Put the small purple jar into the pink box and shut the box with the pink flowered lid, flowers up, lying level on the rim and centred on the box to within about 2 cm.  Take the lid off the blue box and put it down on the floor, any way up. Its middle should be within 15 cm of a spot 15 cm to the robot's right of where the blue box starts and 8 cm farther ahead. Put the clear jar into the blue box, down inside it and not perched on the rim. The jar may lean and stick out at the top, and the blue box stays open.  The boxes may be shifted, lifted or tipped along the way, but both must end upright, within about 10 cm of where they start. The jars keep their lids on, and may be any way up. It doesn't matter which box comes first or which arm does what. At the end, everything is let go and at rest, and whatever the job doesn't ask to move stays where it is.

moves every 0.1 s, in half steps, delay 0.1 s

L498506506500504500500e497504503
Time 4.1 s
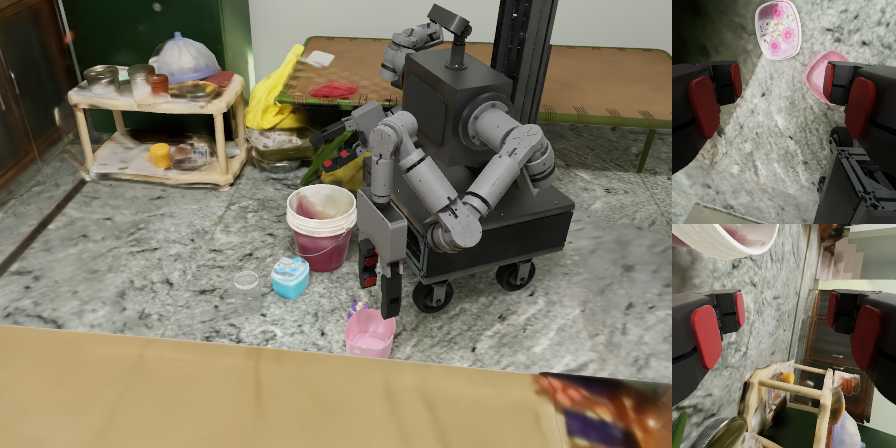C534 R486765756413537466465407488106e576681847 L531755543502600500465501594106e575691526

L496526516499516497500e491514512
R500502504 L488552536498532495500e484528524
L482572559498546493500e478540536
L481588578500556494500e476552546
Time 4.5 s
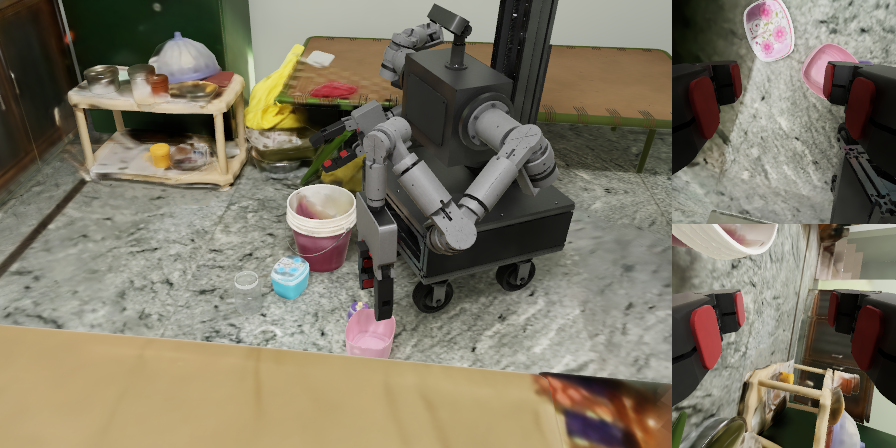C534 R485764756413537466465407488106e576681847 L529762549503600500482501598106e572696530

L482598594502564494500e479560556
L483600607503570497500e481562561
L487598619504572500500e485562567
L493588619504570500500e490558567
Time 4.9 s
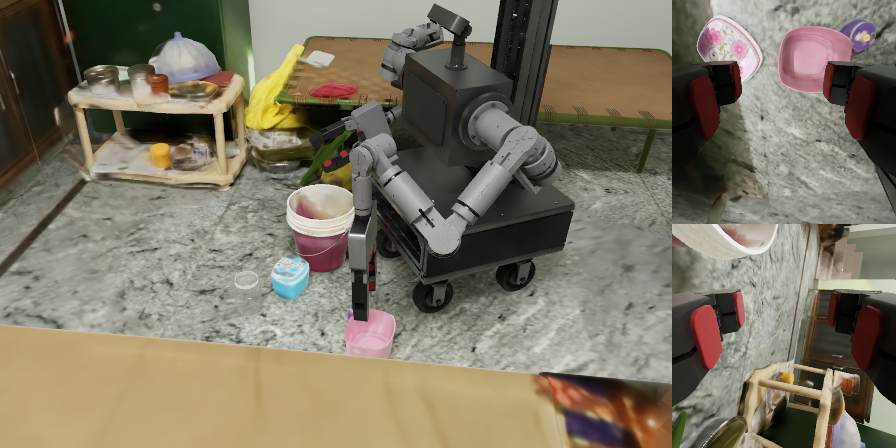C534 R485764756413537466465407489106e576681847 L524783571505600500531499595106e568708542

L497574614506564502500e494550562
L501558603505554504500e499542553
L502540580505542504500e499530542
L502524546504524501500e502518524
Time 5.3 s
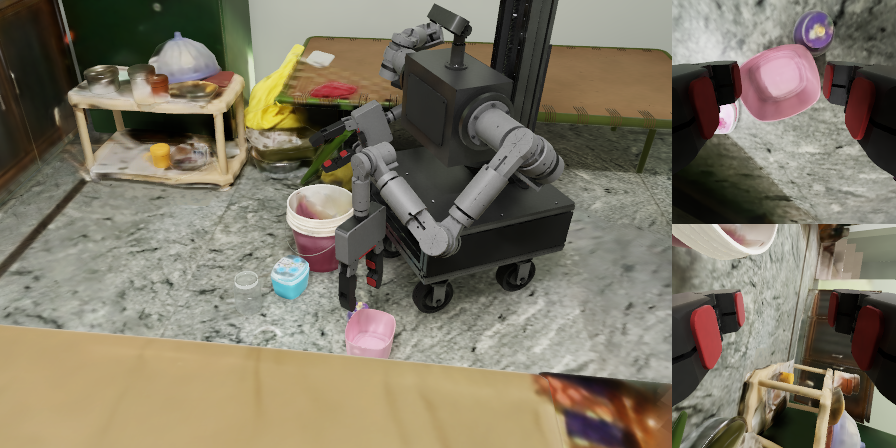C534 R485764756413537466465407489106e576681847 L523797595503600503570496572106e567718554

L503510514500508500500e499506508
L503502497
L503500493
L503500493
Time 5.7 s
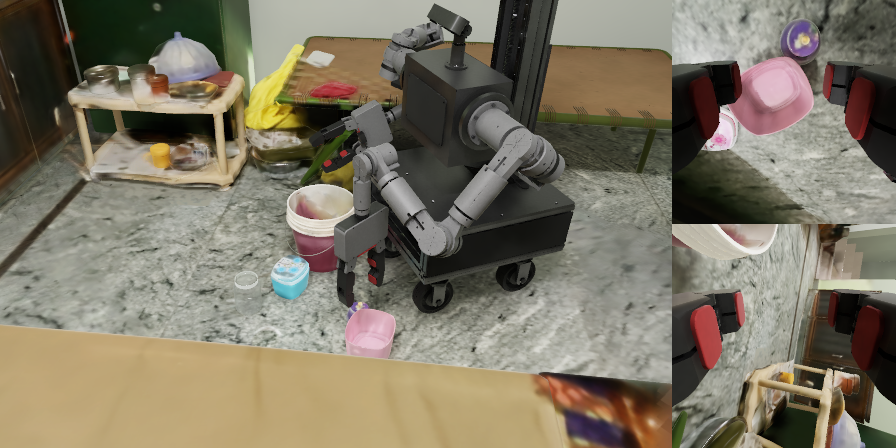C534 R485764756413537466465407489106e576681847 L523799601502600504575495566106e567720557

L505500493
L503500497
hold
L498516510502504501500e507512505
L496556539507514505500e529544520
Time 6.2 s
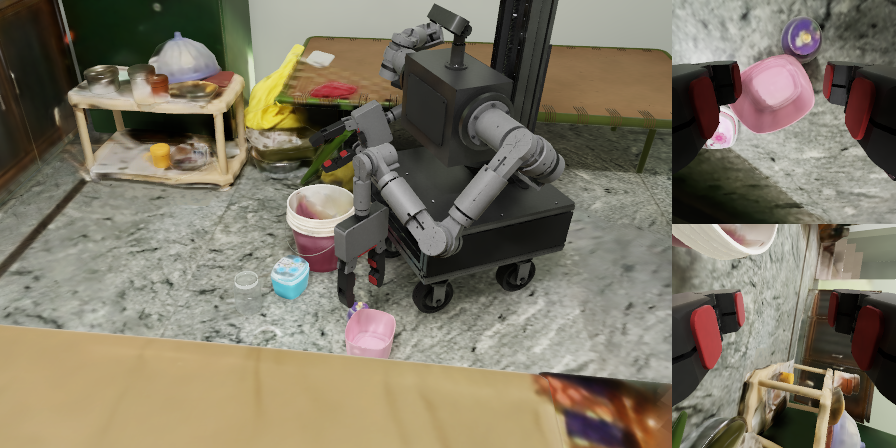C534 R485764756413537466465407489106e576681847 L523800600502600504575496566106e568722558

L495594569511526511500e553576535
L501610582512532513500e570586546
L504596574510530514500e571576544
L509562550505520508500e553548531
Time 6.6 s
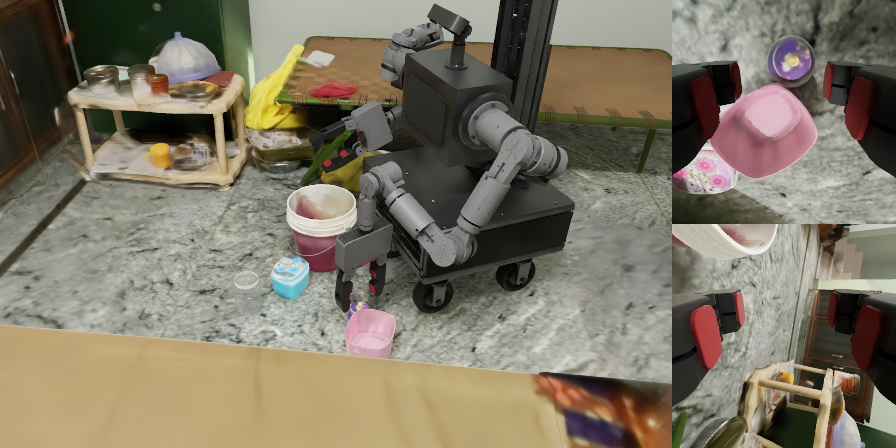C534 R485764756413537466465407489106e576681847 L522818613496599511586498551106e577734564

L505524521503508503500e522520515
L500504504
hold
hold
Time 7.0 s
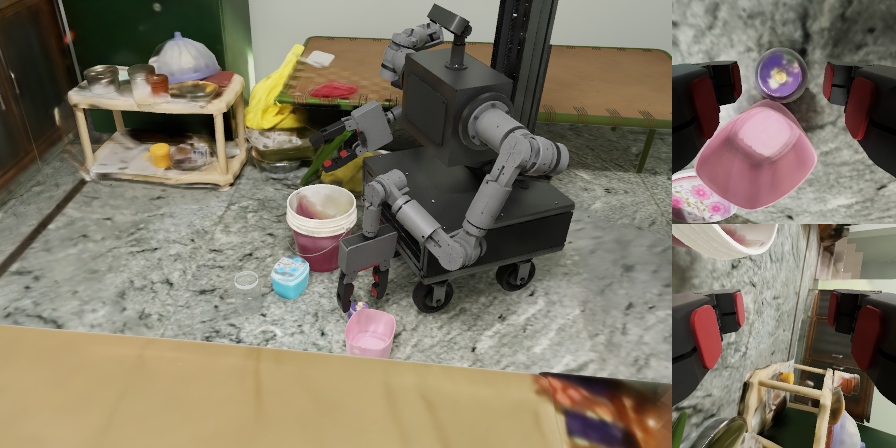C534 R485764756413537466465407489106e576681847 L523824618494599513590499545106e583739568

hold
L499506502500500500460
L497512501500500500460
L497514501500500500478
L497516501500500500478e514514525
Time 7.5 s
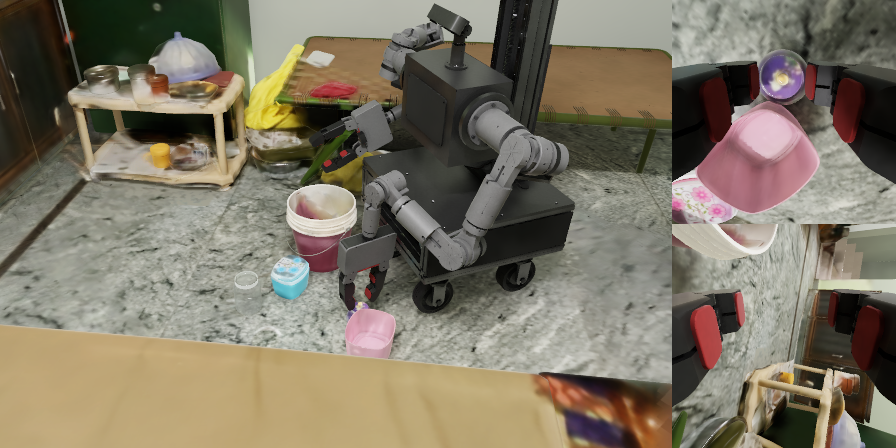C534 R485764756413537466465407489106e576681847 L522825618494599513590500545057e583739568

L498512499e515516527
L500510500
L502512501
L500512500500500500494
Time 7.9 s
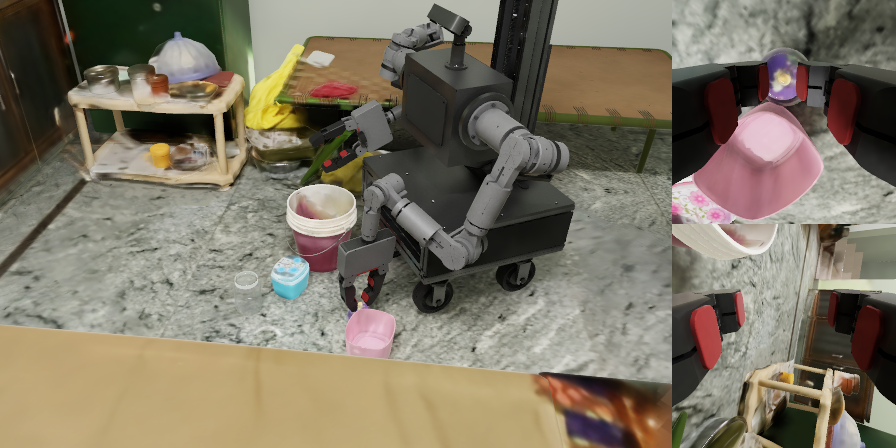C534 R485764756413537466465407489106e576681847 L522828618494599513590500545042e585741571

L500510500
L500502500500500500470e506506513
L499496502500500500463e504506517
L500496500
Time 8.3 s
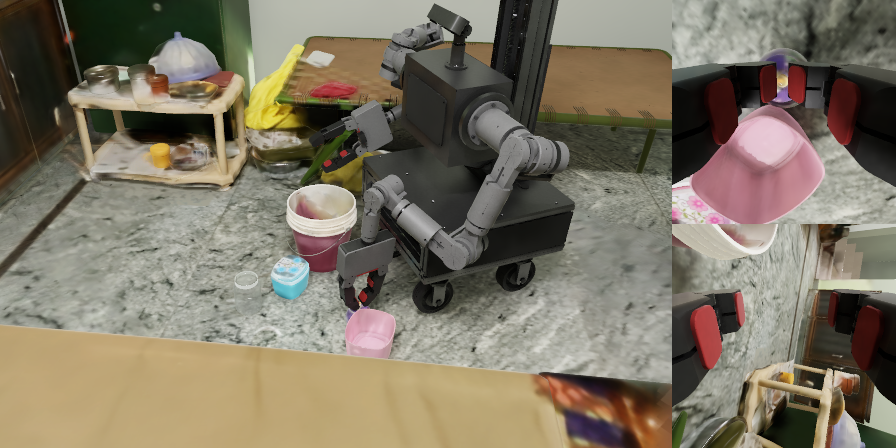C534 R485764756413537466465407489106e576681847 L522829618494599513590500545007e586742572

L500496500
L500486500
L500474500
L500474500
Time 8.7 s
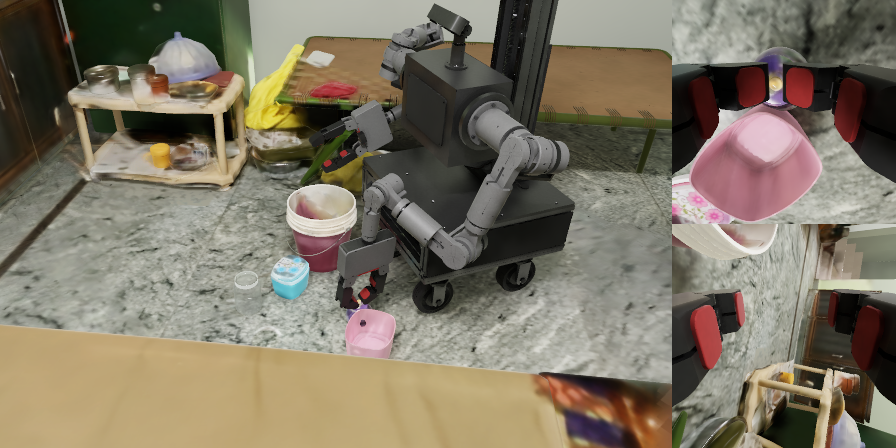C534 R485764756413537466465407489106e576681847 L523827618494599513590500544002e586742573

L500486500
hold
hold
hold
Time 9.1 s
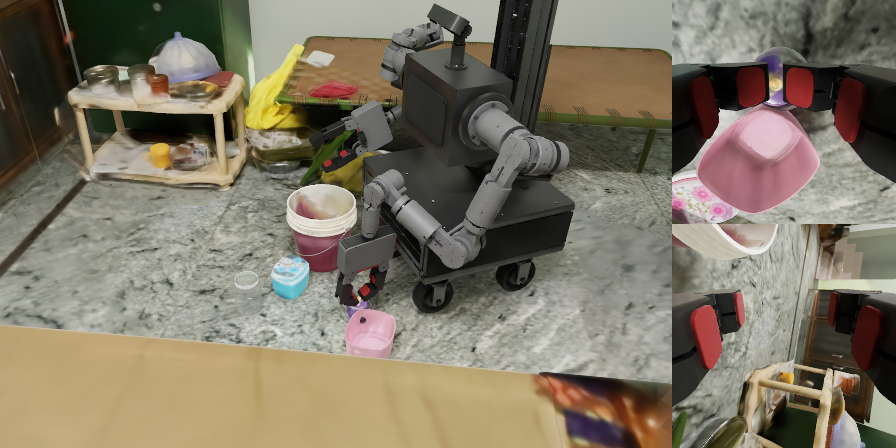C534 R485764756413537466465407489106e576681847 L522825618494599513590500544002e585741573

L499494502500496500498e498498499
L498476506502490501498e488492491
L495454509504482500498e479482483
L495438509506476496498e468474477
L500432506506474496498e465468474
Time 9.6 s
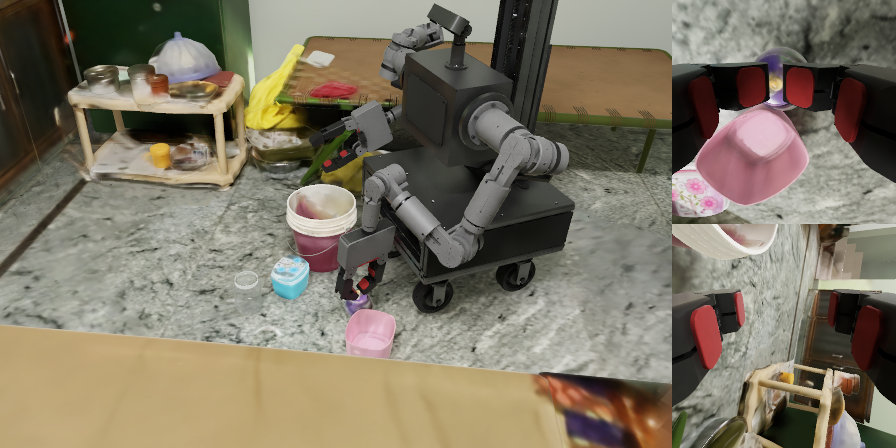C534 R485764756413537466465407489106e576681847 L521817619493599515584498554002e582739571

L505430504506474496498e468468471
L508438501504476495498e471470474
L507452498501482496498e477474481
L507470498501490498498e488484487
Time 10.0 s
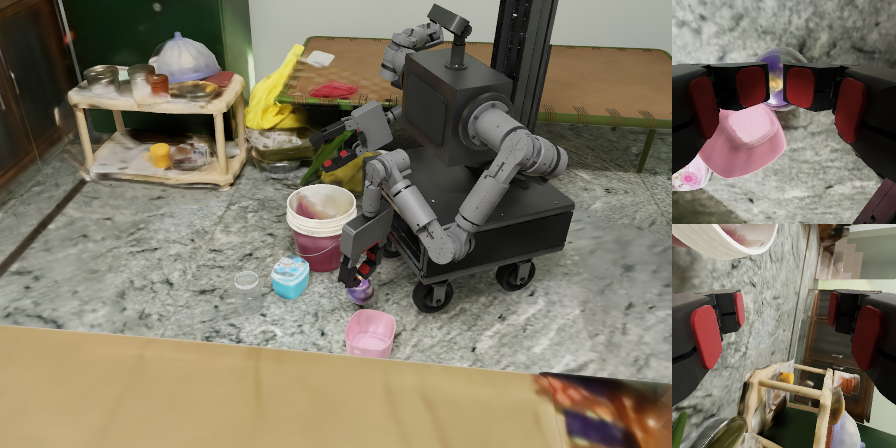C534 R485764756413537466465407489106e576681847 L522804620493598518573493568002e575733566

L503488499e497494492
hold
hold
hold
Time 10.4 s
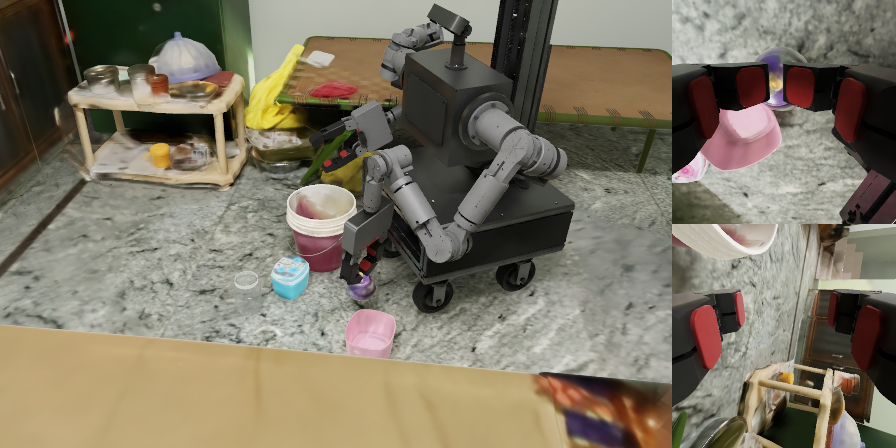C534 R485764756413537466465407489106e576681847 L523801620493598518571492570002e574731564

hold
L504502478496492499498e503500493
L510504429492474493498e506494474
L519502377485454488498e506488455
L526498354480442486498e507482449
L528494365481446488498e507482453
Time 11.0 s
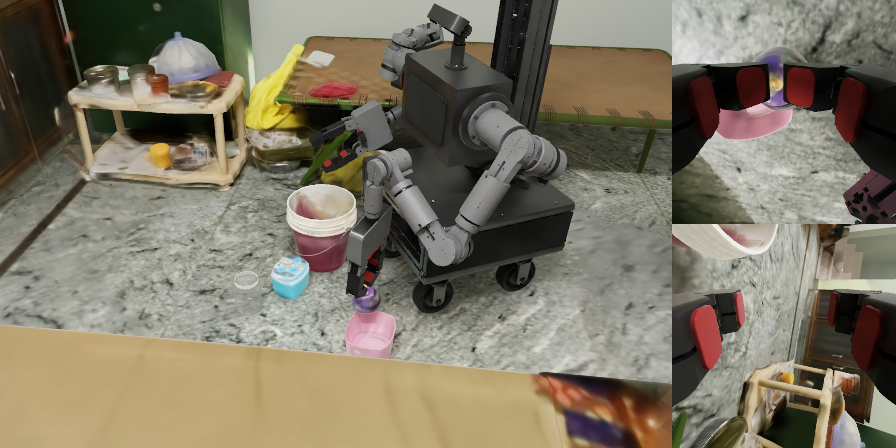C534 R485764756413537466465407489106e576681847 L526802602497600508551495586002e575729559

L519492411487466495498e508488467
L508496462494486498498e503496486
L500498496
hold
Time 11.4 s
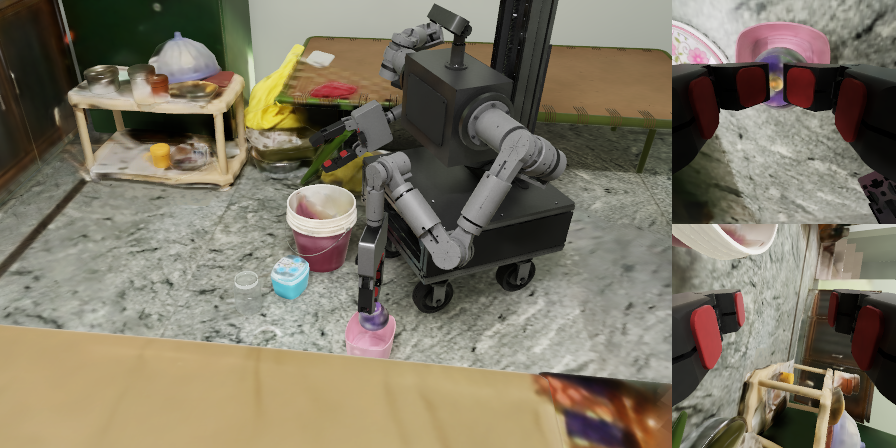C534 R485764756413537466465407489106e576681847 L529801586500600500531500595002e576727553

hold
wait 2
L497532503502500501498e516516502
L493606506504498500498e546548513
L498658499500498500498e569566526
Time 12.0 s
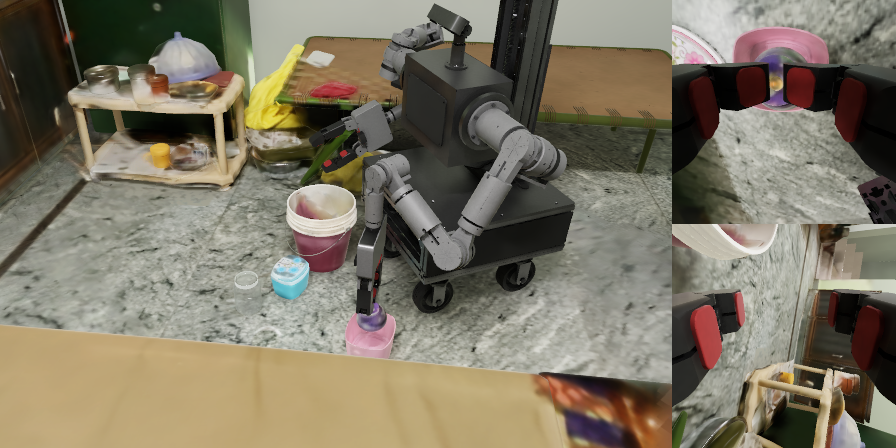C534 R485764756413537466465407489106e576681847 L528806587499600501531499595002e578729554

L508636490e562554523
L505558493e528522511
L501512498
hold
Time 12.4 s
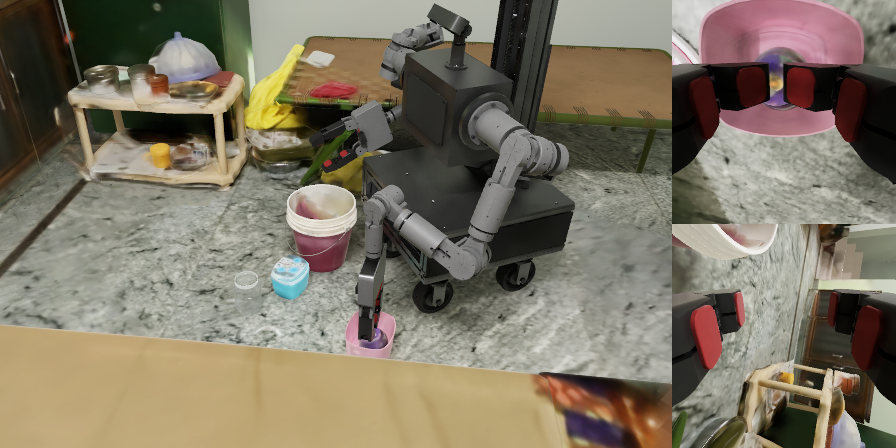C534 R485764756413537466465407489106e576681847 L530828585501600500530500595002e587738557

hold
hold
L500498500500502500522
L500498500500500500522
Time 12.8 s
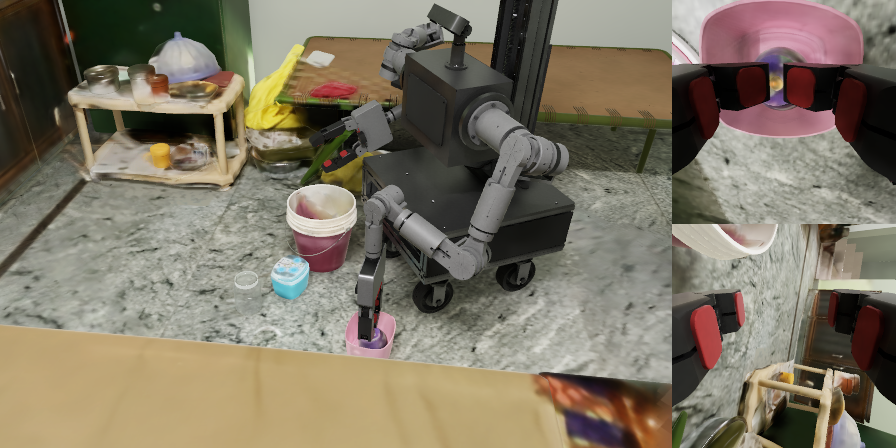C534 R485764756413537466465407489106e576681847 L530828585501600500531500595002e587738557

L500498500500500500540
L500498500500500500520
L500498500500500500531
L500498500500500500522
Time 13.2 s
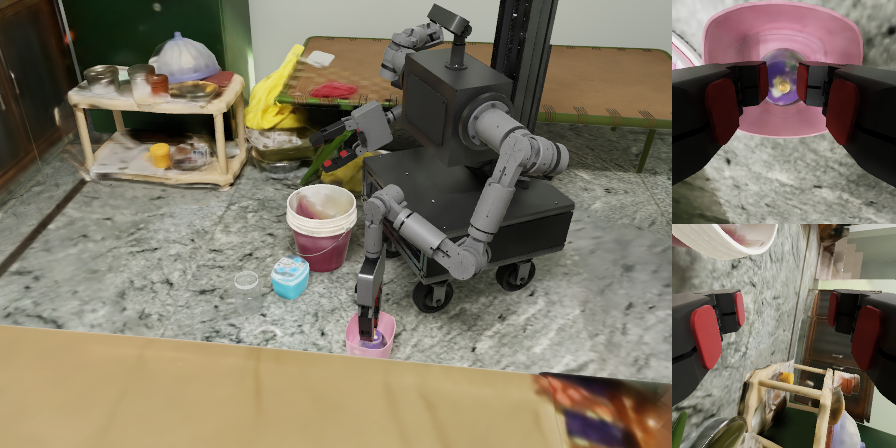C534 R485764756413537466465407489106e576681847 L529827585500600500531500595058e587738557

L502496505500500500530
L503496508500500500523e501508515
L506498517500500500506e502510522
L507500526
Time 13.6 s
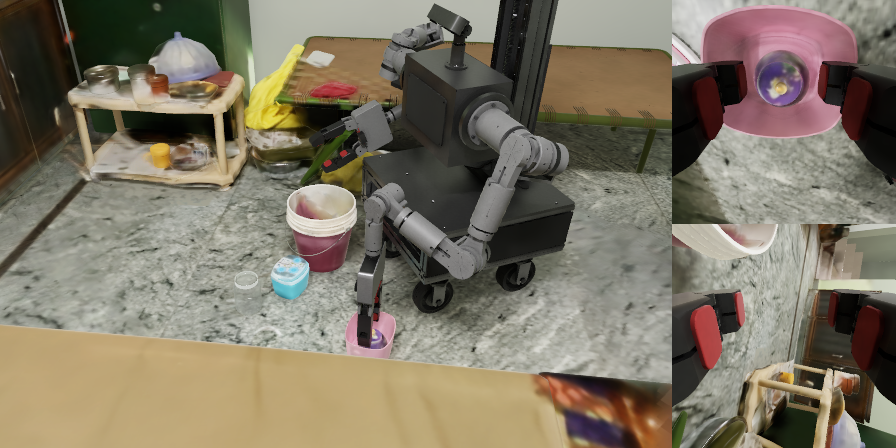C534 R485764756413537466465407489106e576681847 L529826587500600500530500595095e587739559

L508500524
L505500515
L505500515500502500500
L507500520
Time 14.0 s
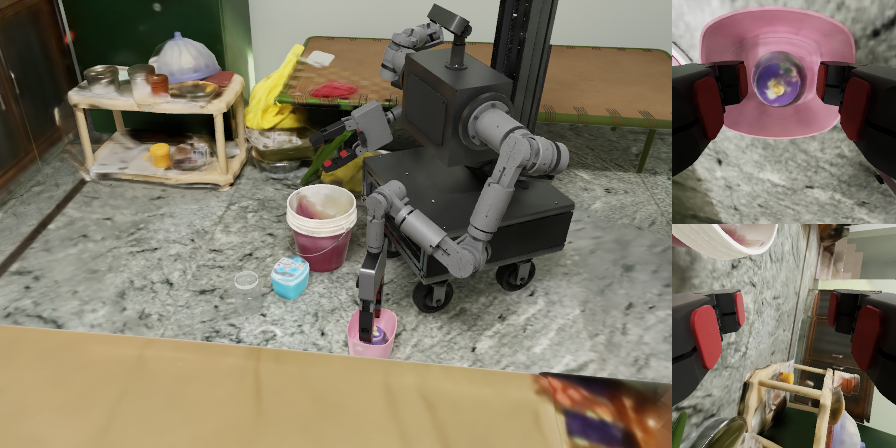C534 R485764756413537466465407489106e576681847 L530826591500600501531500595096e588740562

L507500520e505512527
L506500517e506512530
L505500510
L504492512
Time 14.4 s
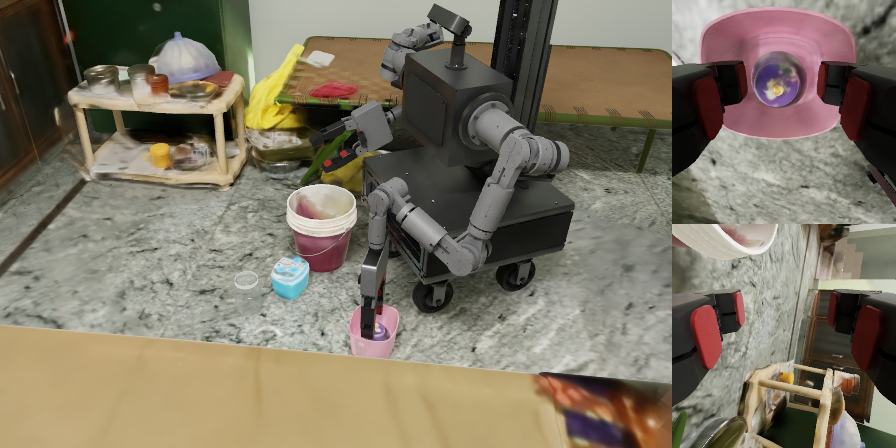C534 R485764756413537466465407489106e576681847 L532827595500600500532500595097e588742566

L506484517
L505486515
L502482505500502500511
L500474500500502500509e493500519
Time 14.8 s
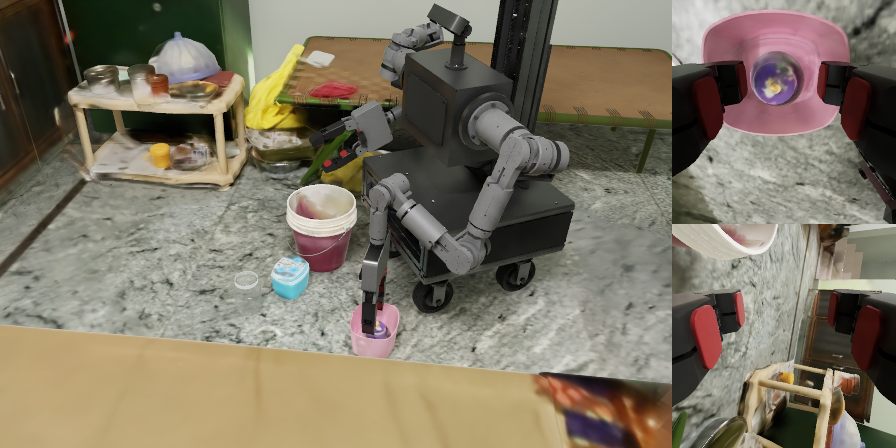C534 R485764756413537466465407489106e576681847 L533824597500600501532499595100e588742568

L502472501e491500518
L501484503
L500494500
hold
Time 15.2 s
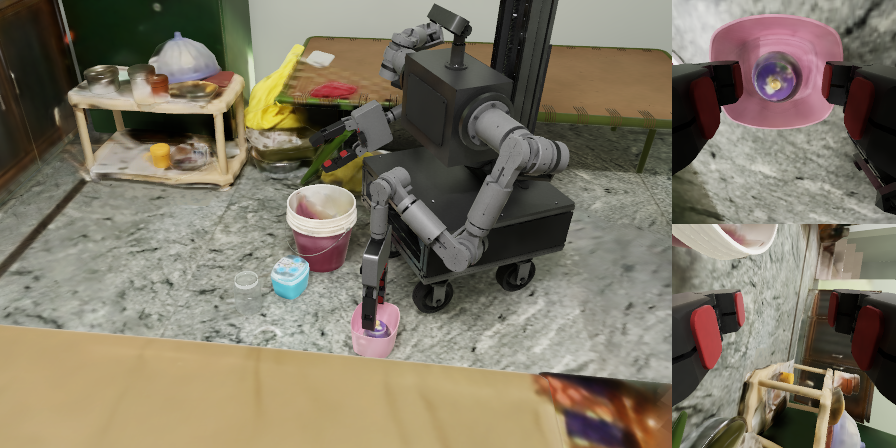C534 R485764756413537466465407489106e576681847 L533820598500600501533499594106e586742570

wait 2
L488500481498492499500e490492486
L461494434496474500500e473468447
L432478382493454502500e460440408
L417460357494442504500e455420393
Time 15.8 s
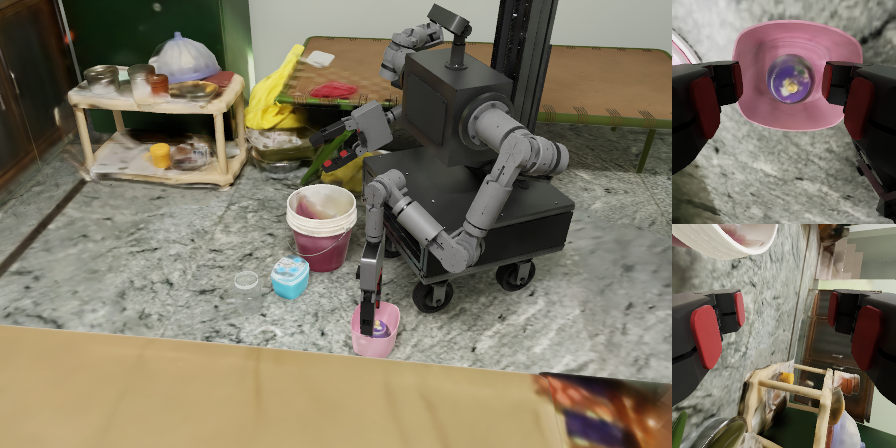C534 R485764756413537466465407489106e576681847 L528819589500600498520501598106e583737563

L420448367499442508500e467418402
L447458415502458507500e484442436
L476478467501484503500e492474476
L497496497
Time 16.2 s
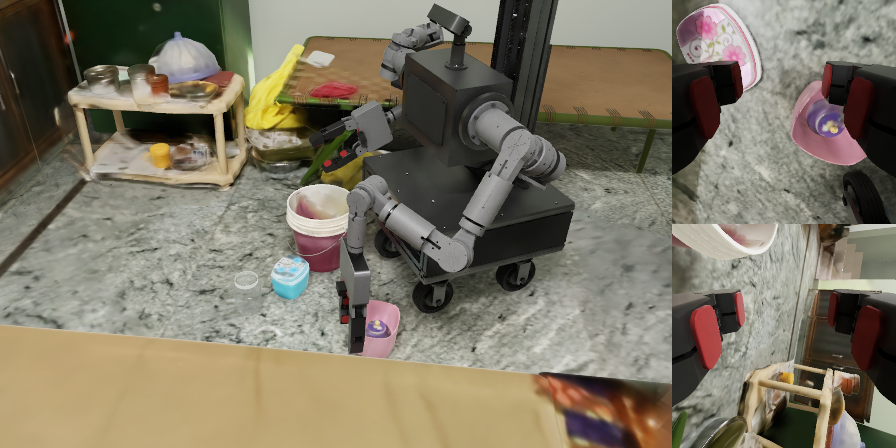C534 R485764756413537466465407489106e576681847 L514810565497600497484503599106e577724546

hold
hold
hold
L498504495500494500500e501498498
L495520479501480498500e502492488
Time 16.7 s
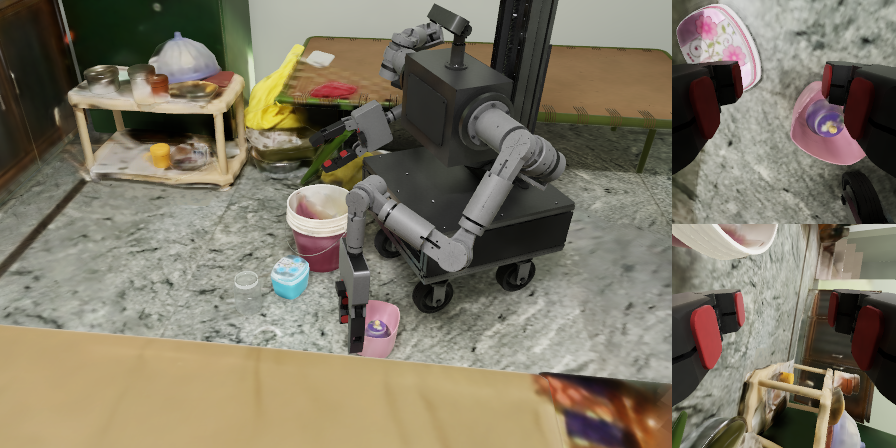C534 R485764756413537466465407489106e576681847 L514810565497600497484503599106e577723545

L491538456503460497500e504484478
L486550435503442499500e505480470
L486558413503428499500e507474464
L484560391502418501500e509468460
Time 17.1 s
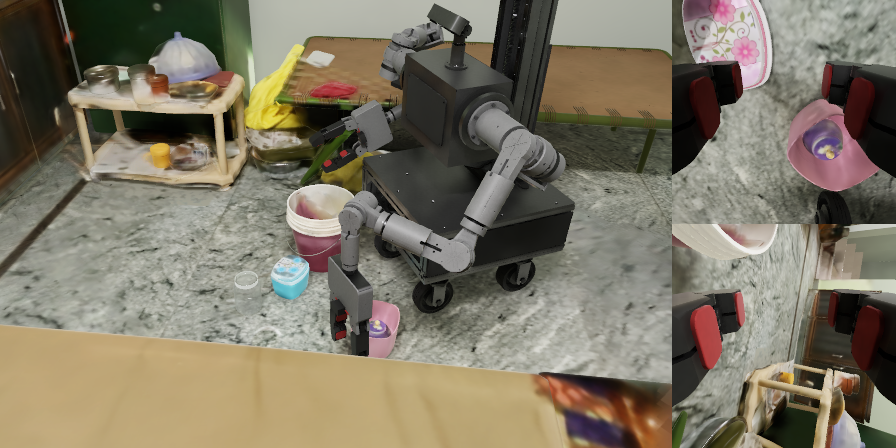C534 R485764756413537466465407489106e576681847 L513820555500600498452502588106e578720541

L486558373499414504500e509466459
L489550359498412506500e512468462
L495540355497416507500e514470464
L499526369496428509500e514474469
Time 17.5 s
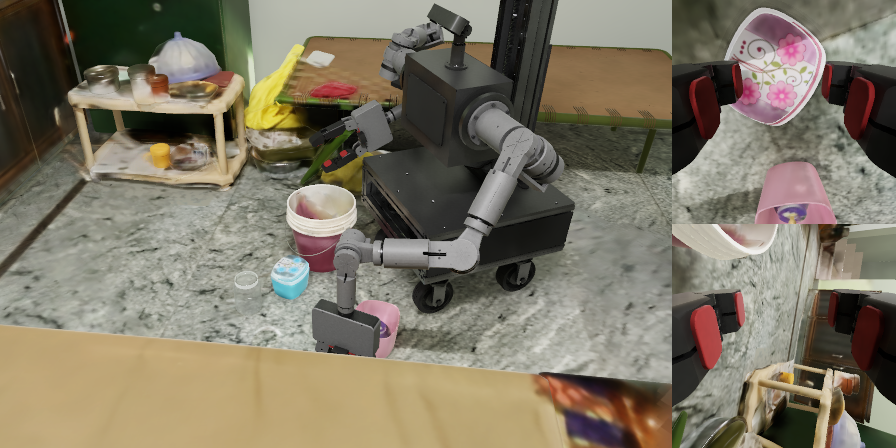C534 R485764756413537466465407489106e576681847 L510832527499600497409500541106e579713533

L502516394496444509500e514480475
L503508437498466506500e510488485
L501502475499488502500e505494493
hold
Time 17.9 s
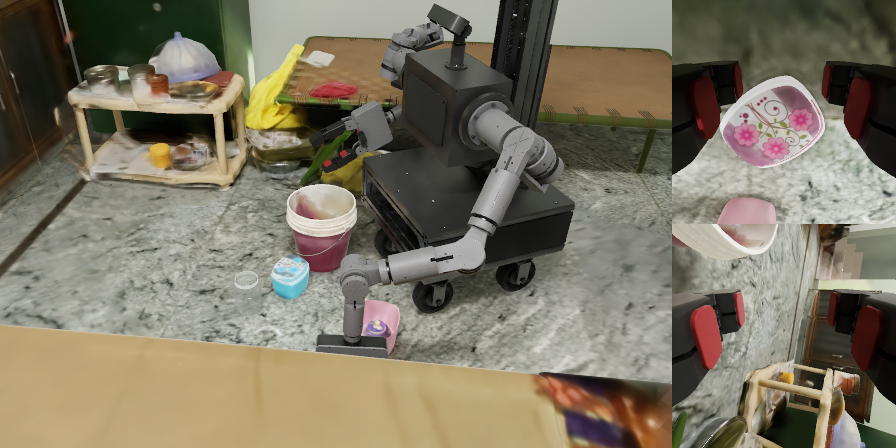C534 R485764756413537466465407489106e576681847 L511835508496600494400496506106e581709529

hold
hold
hold
L504512501
L506524502502502501500
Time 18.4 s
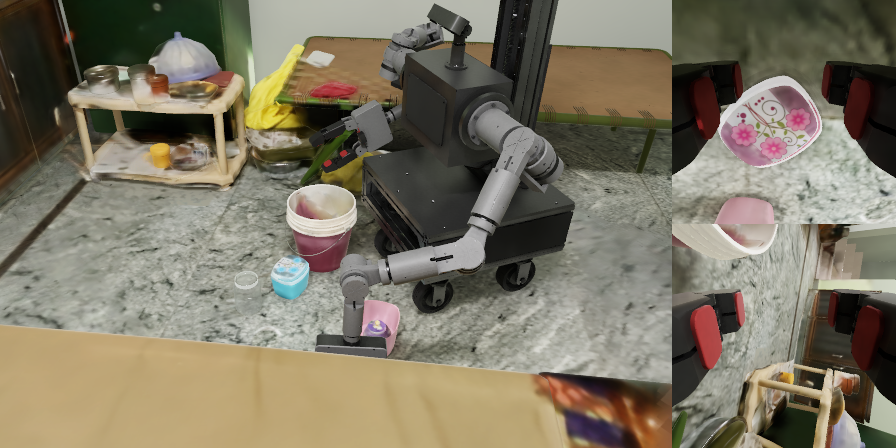C534 R485764756413537466465407489106e576681847 L510835508495600494400495506106e581709529

L504522500
L504520500
L504524501501500498500
L502526501e484502515
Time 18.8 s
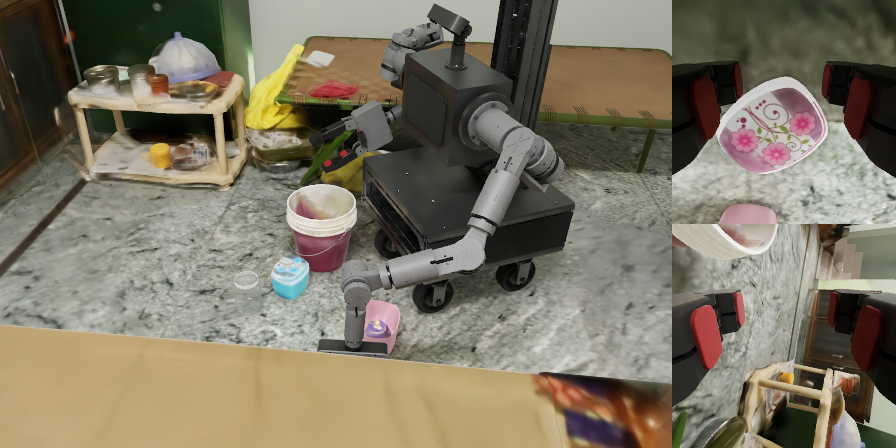C534 R485764756413537466465407489106e576681847 L512840508495600495400496507106e581710530

L499522502
L499514508
L501510515
L505506521500498500500
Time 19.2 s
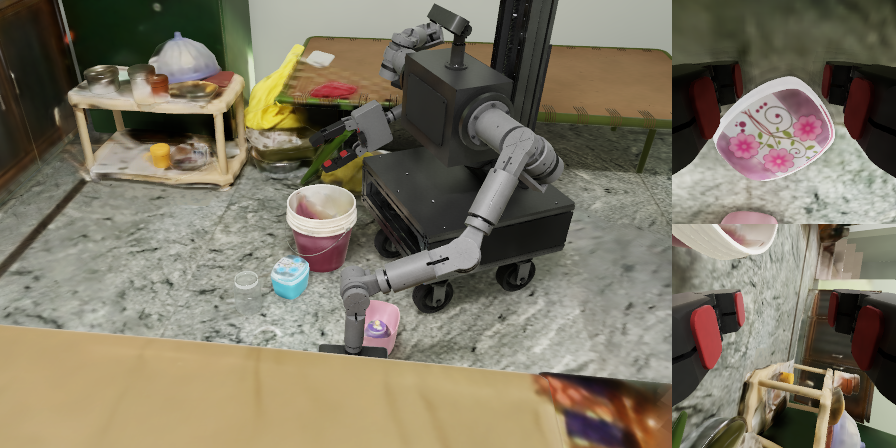C534 R485764756413537466465407489106e576681847 L512844509496600496400496508106e579711532

L507502526501496498500
L505500526503490499500
L505502526503486499500
L506502524501486498500
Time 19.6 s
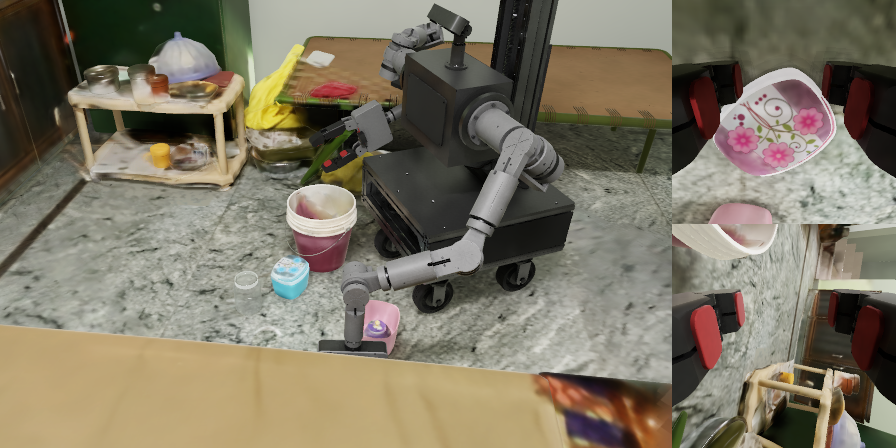C534 R485764756413537466465407489106e576681847 L512844514496600497400496502106e581713532

L505502526501486498500
L502502529503486499500
L502500524503486499500
L500500523501488498500
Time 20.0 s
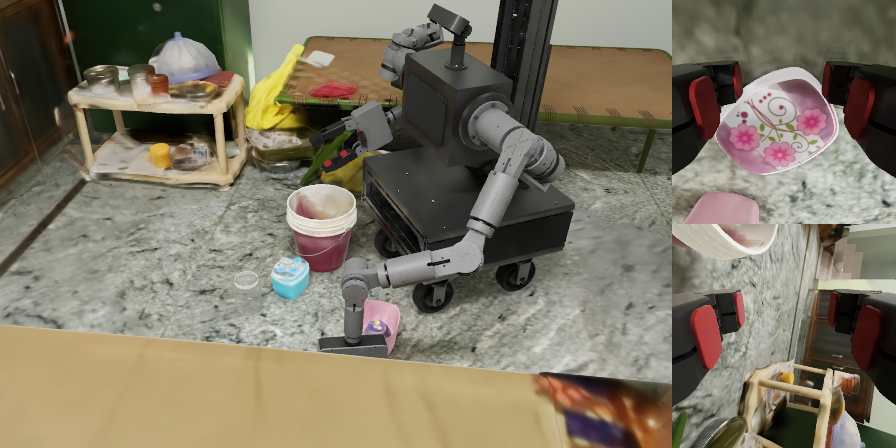C534 R485764756413537466465407489106e576681847 L513844520498600497400497491106e581715533

L498502527501488498500
L498502527503488499500
L497502525503488499500
L494500526500488500500
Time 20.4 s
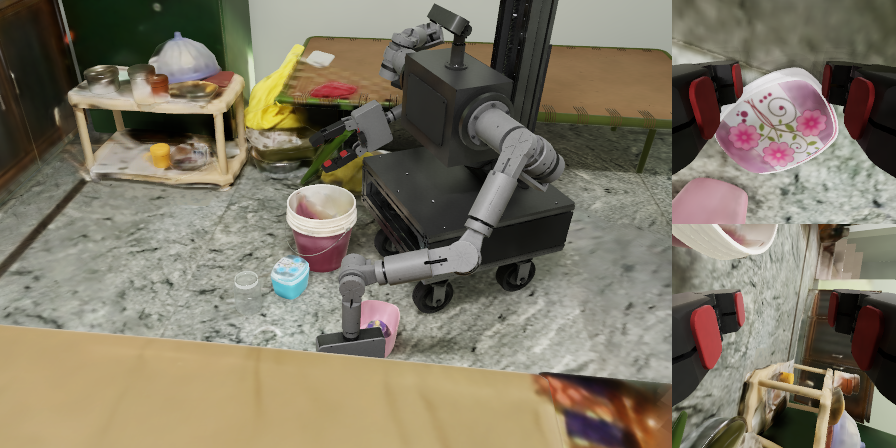C534 R485764756413537466465407489106e576681847 L513845525499600499402499483106e580716535

L494500526500490500500
L496500522503490499500
L495500519503492499500
L495500519500492500500
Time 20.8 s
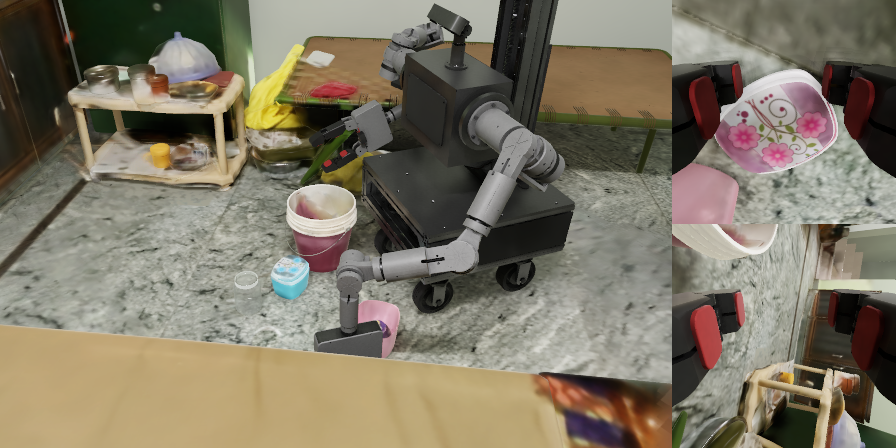C534 R485764756413537466465407489106e576681847 L512845530500600500403500476106e578717537

L495500518500494500500
L495502513500494500500
L493502512
L495500513500496500500
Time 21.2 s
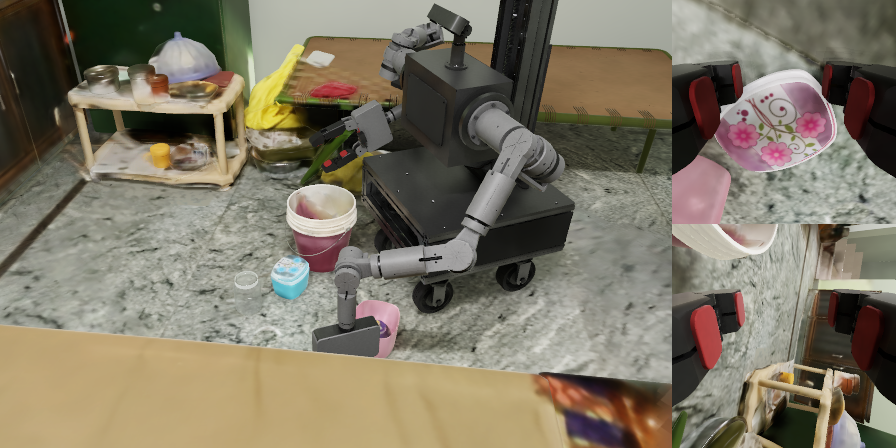C534 R485764756413537466465407489106e576681847 L510845534499600500404499471106e577717538

L496500511
L496500509500496500500
L494500511
L495500507500496500500
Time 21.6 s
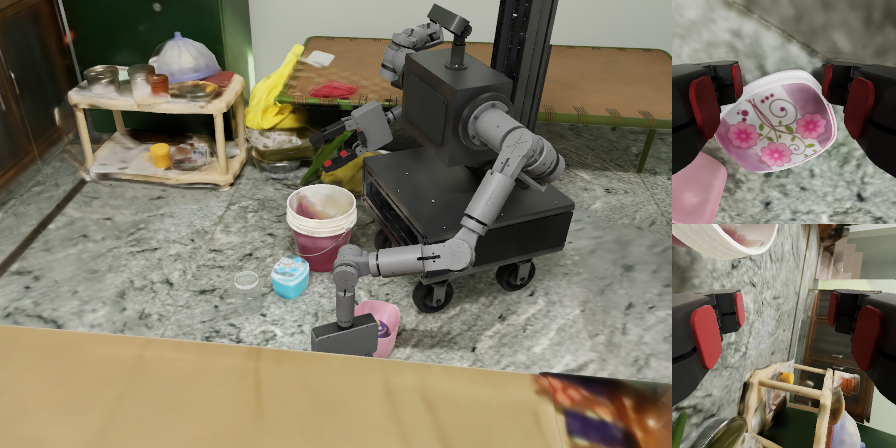C534 R485764756413537466465407489106e576681847 L510845536499600500405499468106e577718539

L498500506
L498500506
L496500505502498501500
L498500506
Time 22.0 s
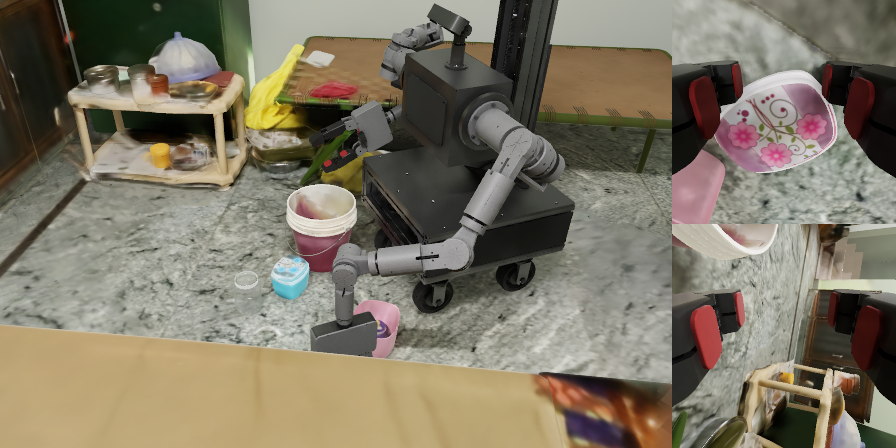C534 R485764756413537466465407489106e576681847 L509845538499600500406500467106e576718540

L498500506
L498500506500498500500
L499500504
L499500504
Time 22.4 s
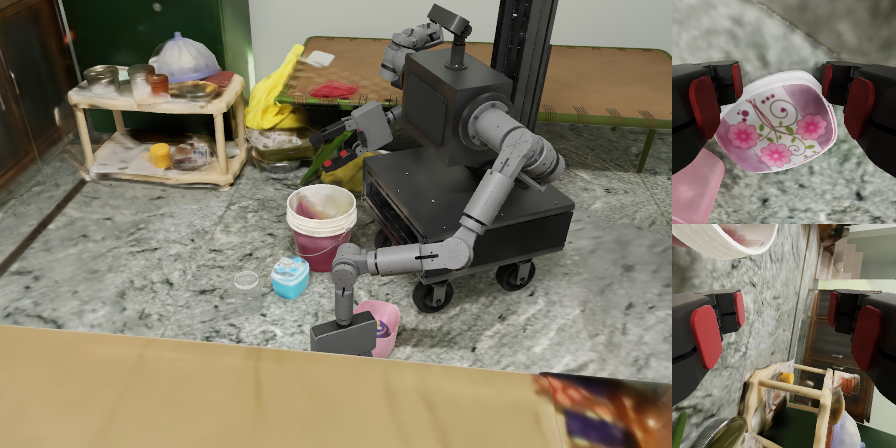C534 R485764756413537466465407489106e576681847 L509845539499600501406500466106e576718541

L497500503500498500500
L497500503
L499500504
L499500504500498500500
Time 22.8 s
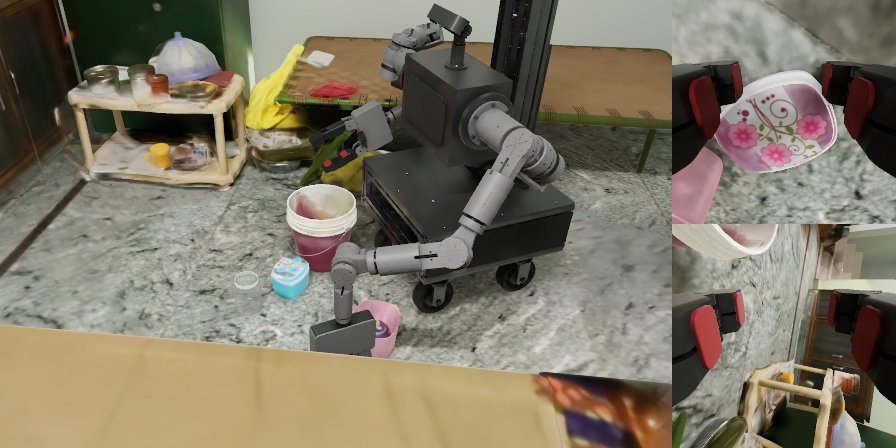C534 R485764756413537466465407489106e576681847 L509845540499600501406500465106e575718541

L496500505
L496500505
L499500504500498500500
hold
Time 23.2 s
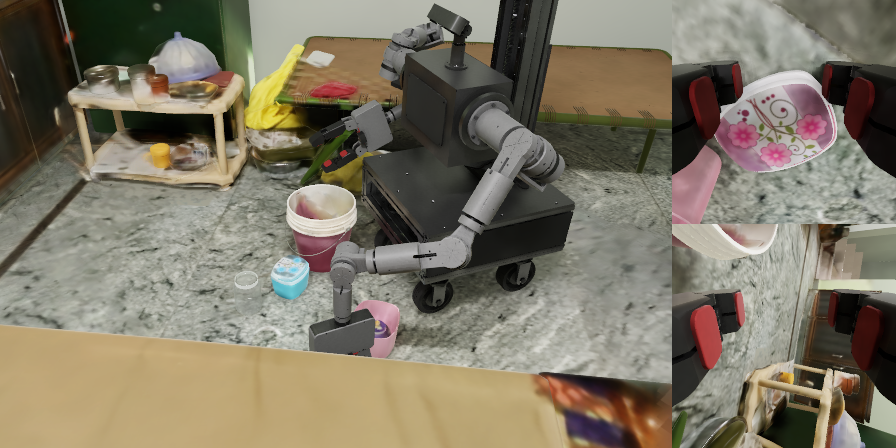C534 R485764756413537466465407489106e576681847 L508845541499600501407500464106e575718542

hold
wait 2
L492498510500496500500
L484498520
L483500521499496502500
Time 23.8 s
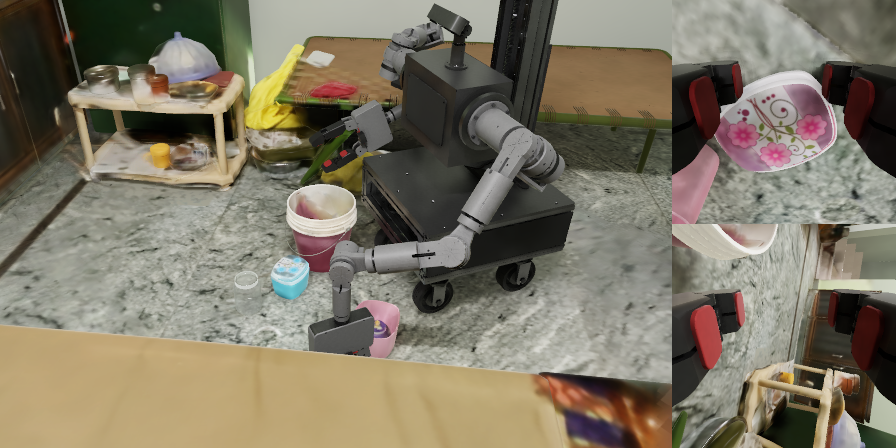C534 R485764756413537466465407489106e576681847 L507845542500600501407500462106e574718543

L483500521501494503500
L484498524501494503500
L484498524502494501500
L486500525502494501500
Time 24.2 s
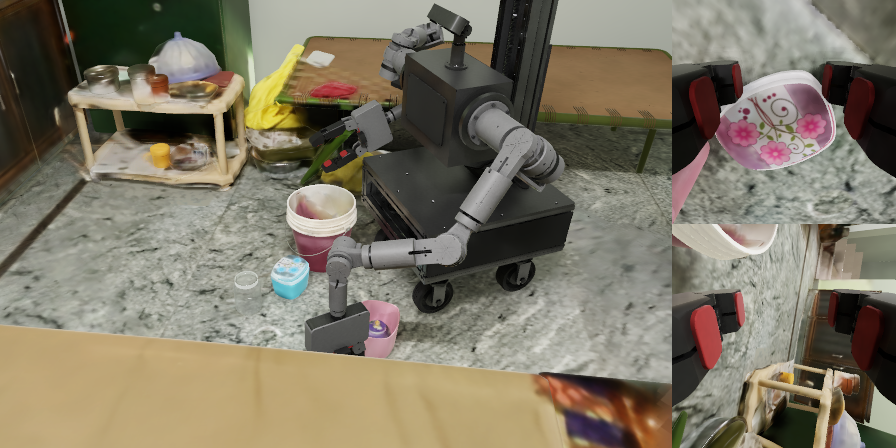C534 R485764756413537466465407489106e576681847 L504845547498600501409499458106e572718545

L484498526501494503500
L487500523501494503500
L486500525502494501500
L486498525502494501500
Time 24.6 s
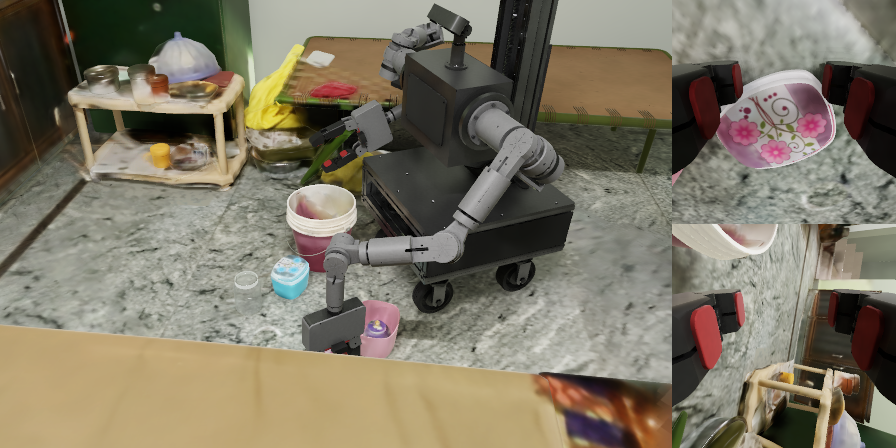C534 R485764756413537466465407489106e576681847 L501845552497600502411498454106e571718548

L486500525501494503500
L484500524501494503500
L483498523501494503500
L486498525504494501500
